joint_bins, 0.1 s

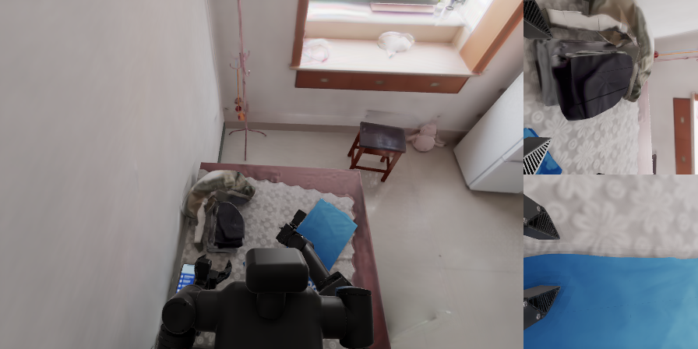R joints -21 -7 34 -70 -74 18 -68, 475 -133 27, 34 -23 -91, -58 -82 0, 55. L joints 58 11 5 -143 8 23 -3, 276 223 206, 82 -14 -56, -16 -99 1, 103. Camera -114 24 1466, 56 2 -83, 6 -100 1

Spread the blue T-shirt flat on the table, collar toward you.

127 128 129 128 127 128 127 32 128 128 128 128 128 128 128 255
